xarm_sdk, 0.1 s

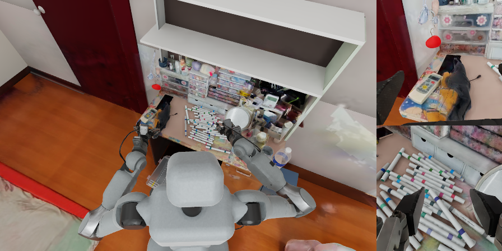R 560 -211 165, 85 18 -49, 27 -96 11, 54. L 545 220 212, 96 -12 -23, -12 -99 0, 100. Camera -182 31 1235, 56 -3 -83, -3 -100 2
right.set_servo_cartesian([559.6, -211.2, 165.5, 167.5, -59.9, 26.4])
right.set_gripper_position(461)
left.set_servo_cartesian([545.3, 220.1, 212.3, 179.6, -76.5, -6.7])
left.set_gripper_position(850)

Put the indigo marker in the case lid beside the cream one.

right.set_servo_cartesian([571.8, -217.8, 152.0, 162.8, -48.7, 35.7])
right.set_gripper_position(424)
